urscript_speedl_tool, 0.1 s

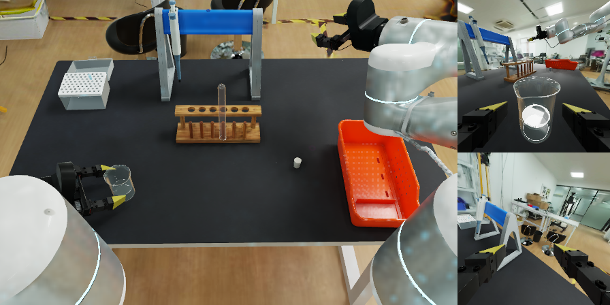R 252 585 894, -58 35 74, 74 -17 66, 85. L -285 808 551, 84 34 41, 44 0 -90, 85. Camera 852, 0 78 63, 100 0 0

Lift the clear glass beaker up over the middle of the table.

speedl(in_tool([0.000, 0.000, 0.000, 0.00, 0.00, 0.00]), a=5) # right
rq_move(0) # right
speedl(in_tool([-0.008, -0.001, 0.013, 0.00, 0.00, 0.00]), a=5) # left
rq_move(0) # left
